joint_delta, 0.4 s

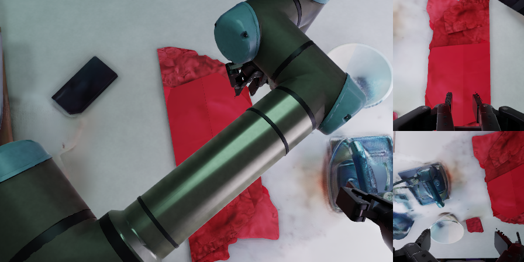R joints 44 -127 112 -96 -72 -40, 371 -299 423, 47 -2 -88, 3 100 -1, 88. L joints 50 -59 58 -75 -91 -61, 575 -75 263, -21 16 -96, -35 91 23, 31. Camera 270 -24 994, 25 5 -97, 19 -98 0

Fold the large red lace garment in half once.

done
